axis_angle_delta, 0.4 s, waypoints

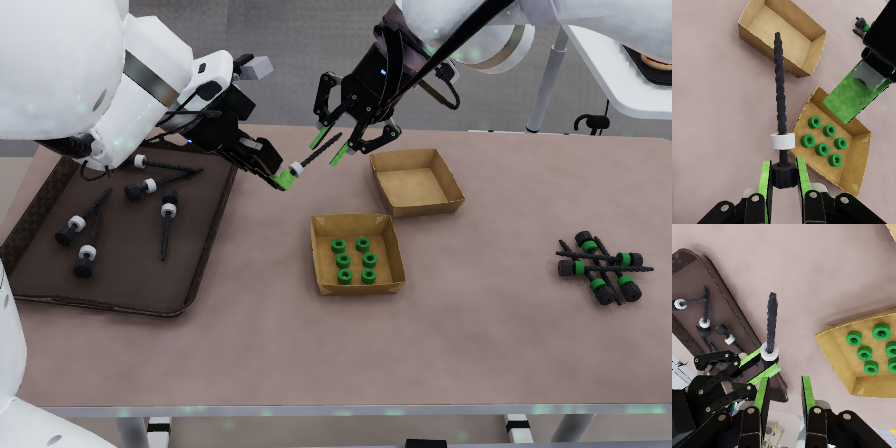R 510 115 150, -12 52 -85, -49 -77 -41, 34. L 505 185 97, 1 -70 -71, -71 -50 49, 25. Camera -256 197 709, 73 -10 -67, -7 -99 8

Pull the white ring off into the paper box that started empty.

right position: 0.2 0.9 0.1; rotation: 0.41 0.63 -0.66 2.8; gripper: 3.4
left position: 0.9 -1.6 0.1; rotation: -0.50 -0.59 -0.63 6.5; gripper: 0.0
